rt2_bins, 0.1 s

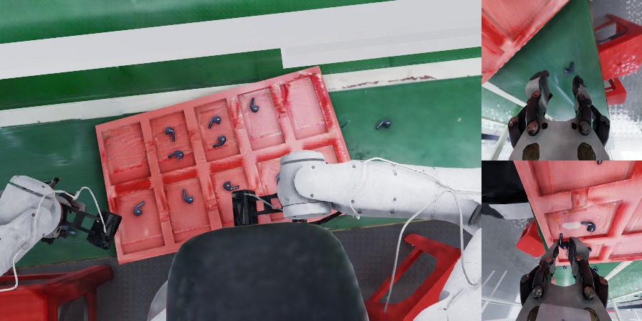R 264 -120 63, 0 0 -100, 100 -1 0, 19. L 279 335 54, 1 -1 -100, -89 46 -1, 41. Camera 163 -2 1221, 16 -2 -99, -12 -99 0

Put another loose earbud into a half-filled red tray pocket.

0 129 129 128 127 128 129 230 128 129 127 129 127 125 166
